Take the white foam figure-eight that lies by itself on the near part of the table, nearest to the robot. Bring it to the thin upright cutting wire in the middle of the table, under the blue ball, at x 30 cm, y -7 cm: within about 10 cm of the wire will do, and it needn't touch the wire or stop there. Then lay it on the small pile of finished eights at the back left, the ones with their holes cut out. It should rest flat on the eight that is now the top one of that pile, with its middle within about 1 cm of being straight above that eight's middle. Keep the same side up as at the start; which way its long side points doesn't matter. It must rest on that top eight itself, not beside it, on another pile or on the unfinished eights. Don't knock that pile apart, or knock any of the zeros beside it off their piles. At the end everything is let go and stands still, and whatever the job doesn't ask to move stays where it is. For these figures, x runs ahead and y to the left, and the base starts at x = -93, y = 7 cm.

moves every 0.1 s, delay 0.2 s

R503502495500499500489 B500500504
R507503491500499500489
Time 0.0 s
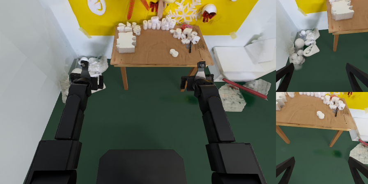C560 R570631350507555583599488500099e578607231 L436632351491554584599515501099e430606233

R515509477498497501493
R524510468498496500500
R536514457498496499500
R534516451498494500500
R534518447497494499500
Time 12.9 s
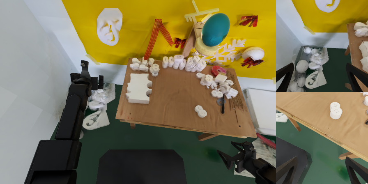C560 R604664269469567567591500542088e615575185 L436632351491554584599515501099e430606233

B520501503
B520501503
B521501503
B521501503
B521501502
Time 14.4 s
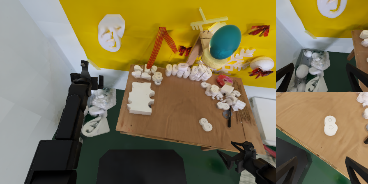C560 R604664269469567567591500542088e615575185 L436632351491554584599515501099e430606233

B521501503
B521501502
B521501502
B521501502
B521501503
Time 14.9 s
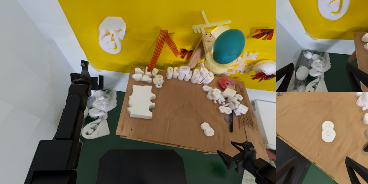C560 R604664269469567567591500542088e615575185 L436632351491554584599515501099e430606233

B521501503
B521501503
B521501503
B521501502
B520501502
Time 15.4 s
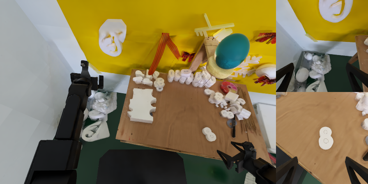C560 R604664269469567567591500542088e615575185 L436632351491554584599515501099e430606233

B520501502
B520501503
B521502503
B521502503
B516501502
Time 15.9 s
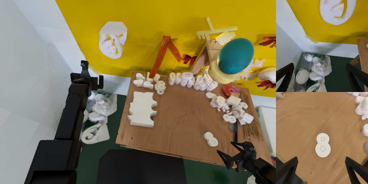C560 R604664269469567567591500542088e615575184 L436632351491554584599515501099e430606233

B511501501
B506501501
hold
hold
hold
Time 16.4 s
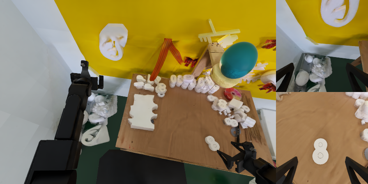C560 R604664269469567567591500542088e615575185 L436632351491554584599515501099e430606233

hold
R497502502
R495503504
R488507508
R482512512
R479519512
R481526509500500502500
R490528505
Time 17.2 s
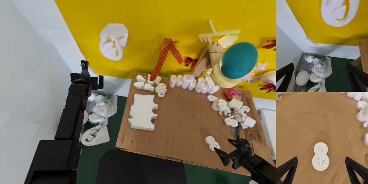C560 R600668274468567567590499544088e613579189 L436632351491554584599515501099e430606233

R497528502
R500525500
R500523499
R499519499
R499516499
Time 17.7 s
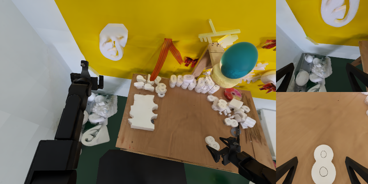C560 R600678276468567567590499543088e611585195 L436632351491554584599515501099e430606233

R498512499
R496509498
R495506499
R494505499
R494504500
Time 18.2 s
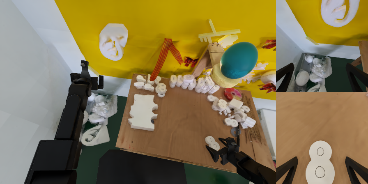C560 R601680276469567567590500543088e611586198 L436632351491554584599515501099e430606233

R494504500
R494504500
R496503500
R498501499
hold
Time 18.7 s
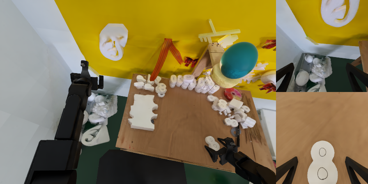C560 R599681276468567567590500543088e610587198 L436632351491554584599515501099e430606233

hold
R500500500500499500495
R500500500500499500495
R501500500499500500490
R502500500499500500490
R501499502501500500490
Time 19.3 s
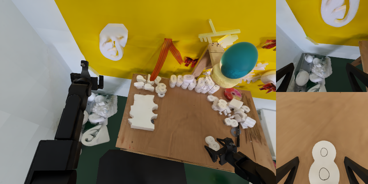C560 R599682276468568566590500543077e610587198 L436632351491554584599515501099e430606233

R501499501500500500490
R501500500500500500490
R501499501500500500490
R500500500500500500490
R500500501500500500490
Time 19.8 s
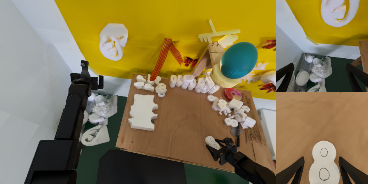C560 R599682276468567567590500543060e610587198 L436632351491554584599515501099e430606233

R500500500500500500490
R500500501500500500490
R500500500500500500490
R500500500500500500490
R500500500500500500490
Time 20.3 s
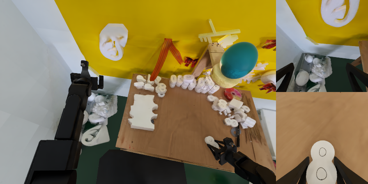C560 R599682276468567567590500543043e610587198 L436632351491554584599515501099e430606233

R500500500500500500490
R500500500500500500495
R500500500500500500495
R500496500500500500495
R500492501500500500505
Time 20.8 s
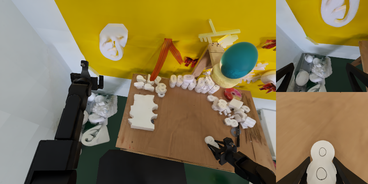C560 R599682276468567567590500543042e610587198 L436632351491554584599515501099e430606233

R498483505
R498475508501502500500
R499468521502506500500
R495465533503509500500
R490466547504512500500
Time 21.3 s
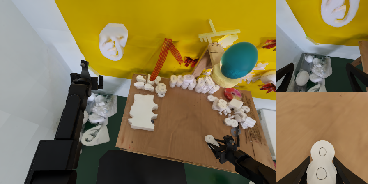C560 R599674280472570566593501538042e607588196 L436632351491554584599515501099e430606233

R481470554504513502500
R476474561505514502500
R477476564505514501500
R468483557504514502500
R461489550503514502500
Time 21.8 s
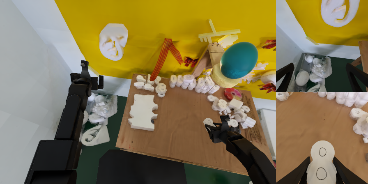C560 R592664306491569572599499513042e596596201 L436632351491554584599515501099e430606233

R449494539502507502500
R441496532
R444496531
R447497533
R450499535
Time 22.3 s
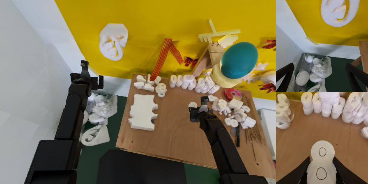C560 R572662322498568573600500503042e579606214 L436632351491554584599515501099e430606233

R454502532
R465504526
R473504523
R484505515
R488505509
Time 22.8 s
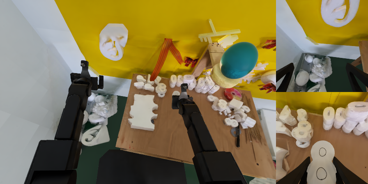C560 R553661339497567574600501503042e568609228 L436632351491554584599515501099e430606233

R494504502
R495504499
R496502499
R496502499
R496502499
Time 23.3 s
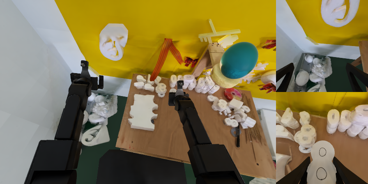C560 R551662341497568574600500503042e566609231 L436632351491554584599515501099e430606233

R496502499
R497501499
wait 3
R498500504
R495500508
R489500519
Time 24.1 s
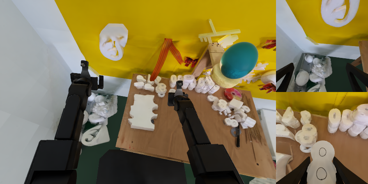C560 R550662341497568573600500503042e565609234 L436632351491554584599515501099e430606233

R484500526
R481501530
R481504529
R485509523e498493533
R488511519e500492530
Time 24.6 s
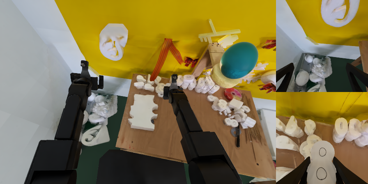C560 R543662353497567574600501503042e562608244 L436632351491554584599515501099e430606233

R492515511
R499517506
R500516500
R499512498
R499505499
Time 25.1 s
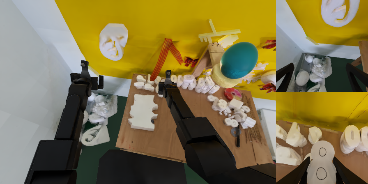C560 R539666360497567574600499504042e560605255 L436632351491554584599515501099e430606233

hold
hold
hold
R501501501
R502503501
R502504500
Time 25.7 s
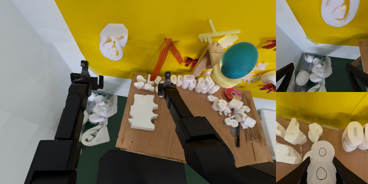C560 R539668360497568573600500504042e560605256 L436632351491554584599515501099e430606233

R503505500
R502504500
R502504500
R502502500500500500536
R502502500500500500536e506499502
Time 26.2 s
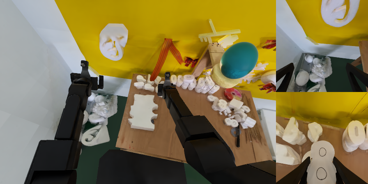C560 R539669360497568574600500504042e560604257 L436632351491554584599515501099e430606233

R502501500500501501525e506499502
R502501500500499499506
R508501500
R508501500
R506500500
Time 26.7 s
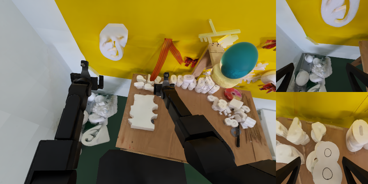C560 R537670360496568573600502504076e560604257 L436632351491554584599515501099e430606233

R502497499
R500494497
R501487493
R501483487
R501480478
